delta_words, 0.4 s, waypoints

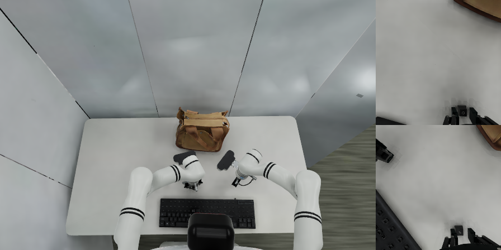R 223 1214 285, 0 100 0, 59 0 81, 25. L 11 1215 262, 1 100 0, 97 0 25, 25. Camera 1246, -1 90 43, 100 1 0

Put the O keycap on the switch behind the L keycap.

R right 0 open 1 L right 4 down 10 near 3 cw 1 tipleft 1 open 1
